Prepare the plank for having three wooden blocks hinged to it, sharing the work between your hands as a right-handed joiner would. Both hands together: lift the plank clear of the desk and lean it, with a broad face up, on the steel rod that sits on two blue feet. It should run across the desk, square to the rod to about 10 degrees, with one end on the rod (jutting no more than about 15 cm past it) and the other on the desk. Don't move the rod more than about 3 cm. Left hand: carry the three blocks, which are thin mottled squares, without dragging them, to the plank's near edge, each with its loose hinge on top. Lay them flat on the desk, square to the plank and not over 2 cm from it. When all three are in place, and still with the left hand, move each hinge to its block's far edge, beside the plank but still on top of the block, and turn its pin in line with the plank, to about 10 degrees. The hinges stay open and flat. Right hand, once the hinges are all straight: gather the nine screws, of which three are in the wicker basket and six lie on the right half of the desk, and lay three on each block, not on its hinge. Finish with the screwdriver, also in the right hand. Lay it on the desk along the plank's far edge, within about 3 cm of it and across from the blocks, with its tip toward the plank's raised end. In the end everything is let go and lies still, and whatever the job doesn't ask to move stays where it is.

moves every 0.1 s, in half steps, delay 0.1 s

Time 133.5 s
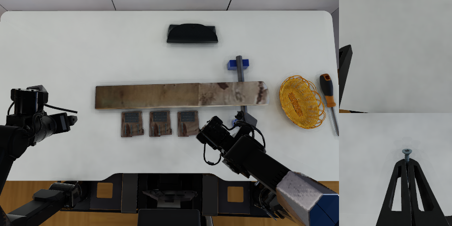C581 R541699261511598518584501446005 L417682275496597526598500518094

R447506523499464497496
R447508523499464497496
R447508523498464499496
R447512523498464499496
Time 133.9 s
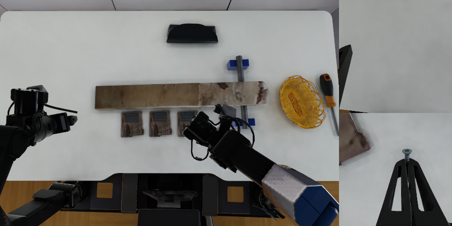C581 R530698266505598520596500473005 L417682275496597526598500518094

R447514523500464500496
R447518523501466498496
R447520523499468497496
R452532521498482499496
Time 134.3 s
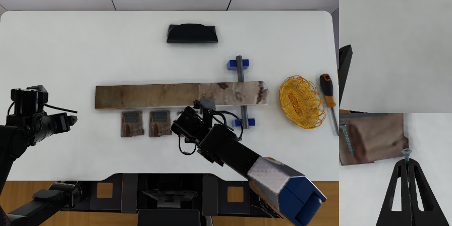C581 R520699270500598522600501498005 L417682275496597526598500518094

R462542518
R479544510
R490538505
R498524499499502497514
